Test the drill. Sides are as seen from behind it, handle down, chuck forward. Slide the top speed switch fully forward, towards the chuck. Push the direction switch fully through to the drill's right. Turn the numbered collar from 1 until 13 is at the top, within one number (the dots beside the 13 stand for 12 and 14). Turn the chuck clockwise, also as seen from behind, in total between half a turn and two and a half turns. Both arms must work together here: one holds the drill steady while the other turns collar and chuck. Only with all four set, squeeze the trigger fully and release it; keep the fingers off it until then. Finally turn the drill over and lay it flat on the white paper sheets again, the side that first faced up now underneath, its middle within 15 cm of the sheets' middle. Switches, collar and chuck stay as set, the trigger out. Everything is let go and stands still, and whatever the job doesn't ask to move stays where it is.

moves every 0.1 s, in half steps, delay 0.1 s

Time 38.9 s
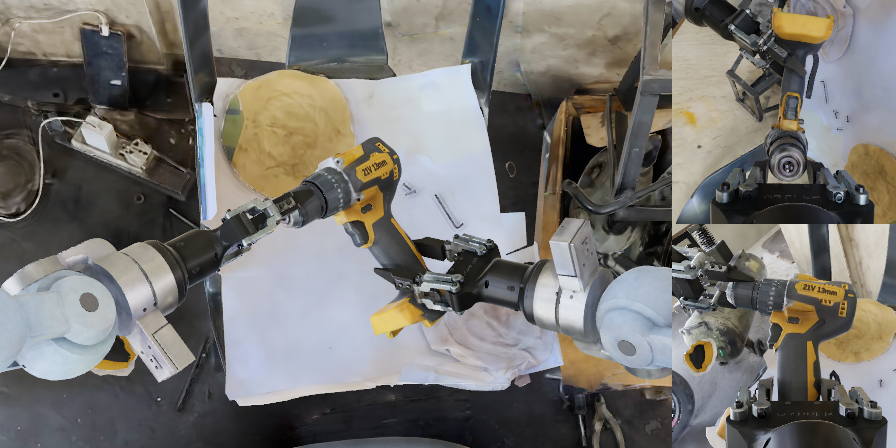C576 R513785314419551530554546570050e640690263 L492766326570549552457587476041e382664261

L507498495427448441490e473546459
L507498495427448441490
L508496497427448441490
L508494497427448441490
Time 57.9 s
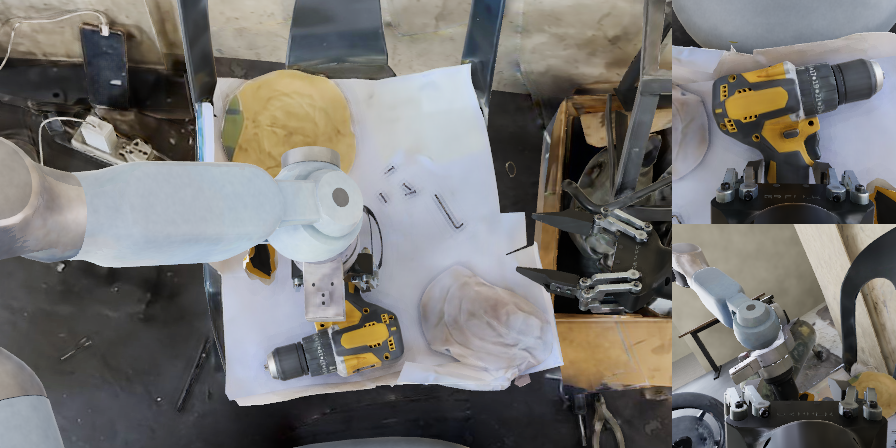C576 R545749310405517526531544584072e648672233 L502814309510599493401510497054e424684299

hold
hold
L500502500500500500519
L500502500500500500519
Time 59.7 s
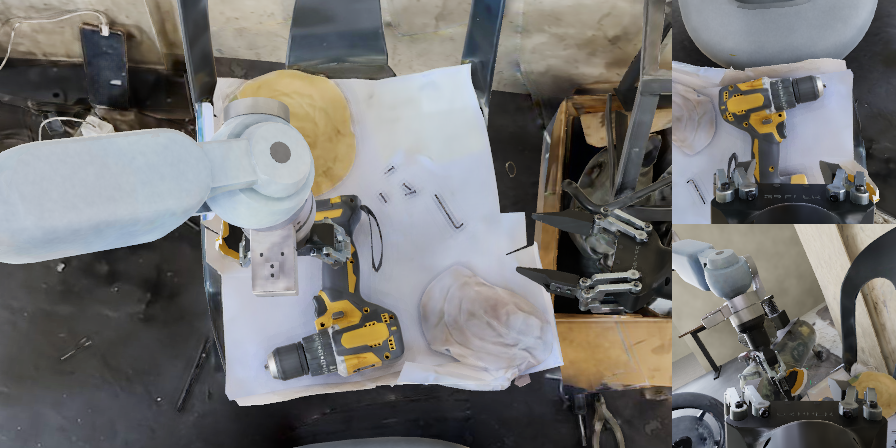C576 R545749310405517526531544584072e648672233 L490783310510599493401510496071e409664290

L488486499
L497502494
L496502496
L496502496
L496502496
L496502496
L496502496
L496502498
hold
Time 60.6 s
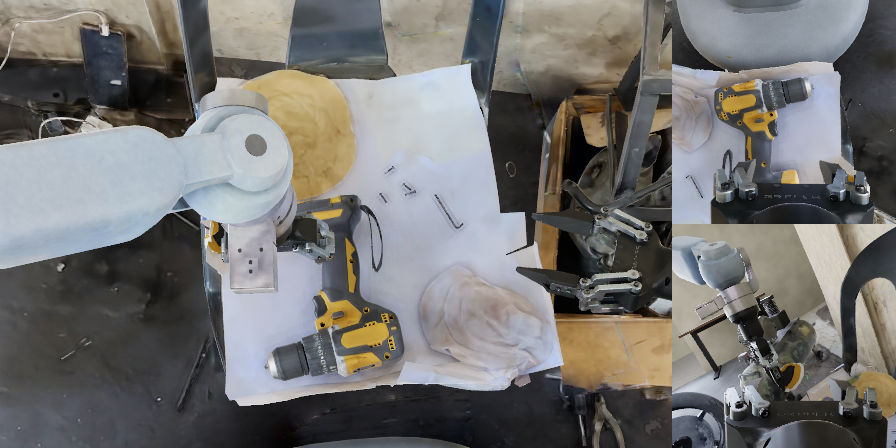C576 R545749310405517526531544584072e648672233 L487779310510599493401510496071e405661286

hold
hold
hold
hold
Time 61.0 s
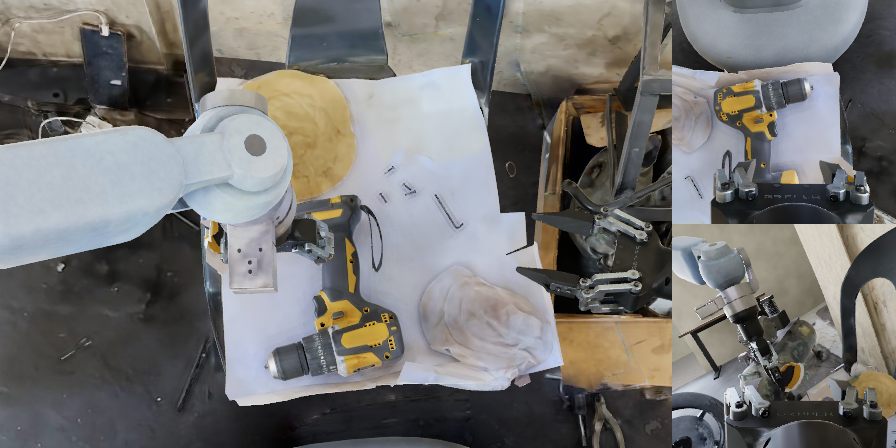C576 R545749310405517526531544584072e648672233 L487779310510599493401510497071e405661286

hold
hold
hold
hold
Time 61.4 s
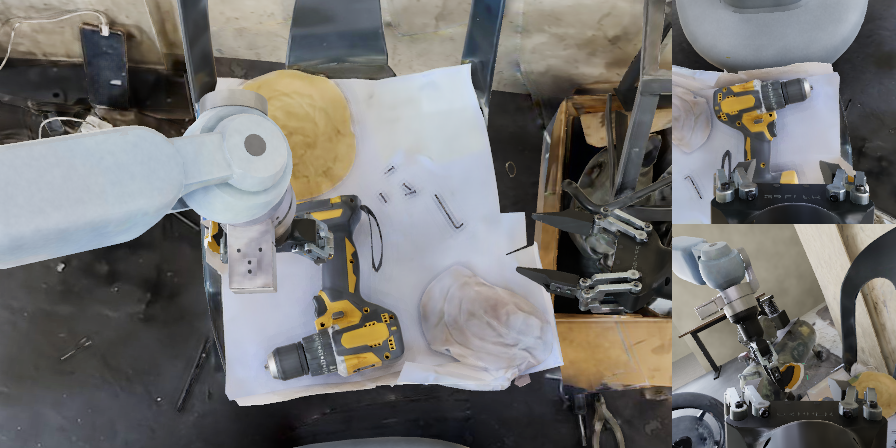C576 R545749310405517526531544584072e648672233 L487779310510599493401510497071e405661286

hold
hold
hold
hold
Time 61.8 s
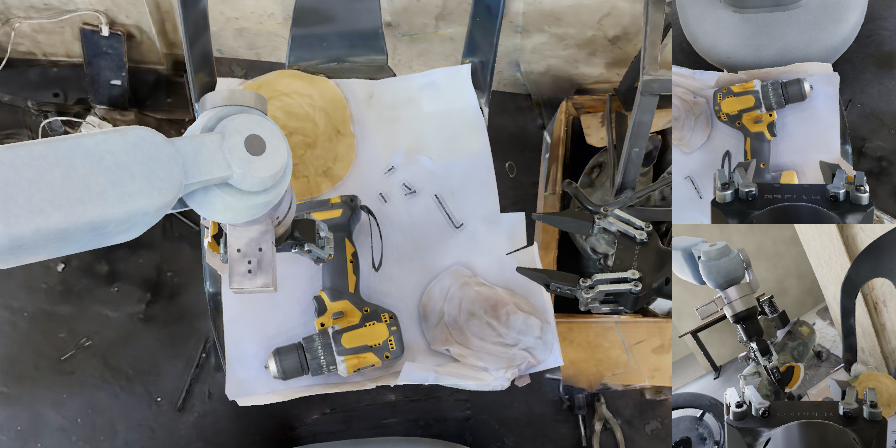C576 R545749310405517526531544584072e648672233 L487779310510599493401510496071e405661286

done
